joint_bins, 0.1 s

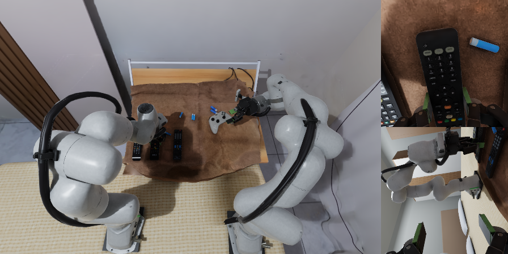R joints -30 36 18 -100 50 66 -48, 474 -197 210, -50 87 0, 0 0 -100, 88. L joints 2 -1 -17 -153 -1 153 -16, 401 195 23, -1 0 -100, 4 -100 0, 51. Camera -121 -5 1112, 51 0 -86, 4 -100 2

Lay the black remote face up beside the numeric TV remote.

128 128 128 128 128 128 128 255 128 129 128 128 129 129 128 32
